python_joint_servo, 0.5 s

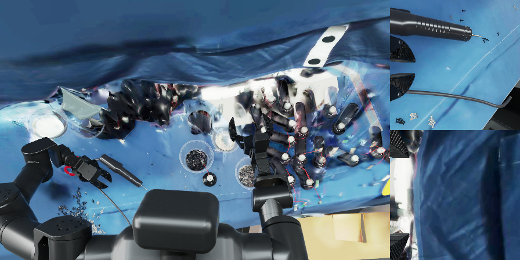R joints 20 -12 3 -108 -9 8 1, 481 -231 206, 95 12 -27, 14 -99 2, 105. L joints -30 54 -65 -57 -13 -44 -55, 257 321 30, -27 -42 -87, -83 55 0, 17. Camera 45 -29 1430, 29 -1 -96, -1 -100 1
right.servo_j([0.342, -0.214, 0.044, -1.885, -0.155, 0.145, 0.026])
right.gripper.move(0.105)
left.servo_j([-0.529, 0.944, -1.140, -0.988, -0.233, -0.761, -0.963])
left.gripper.move(0.017)

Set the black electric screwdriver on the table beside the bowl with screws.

left.servo_j([-0.581, 0.995, -1.108, -1.172, -0.137, -0.644, -1.117])
left.gripper.move(0.073)
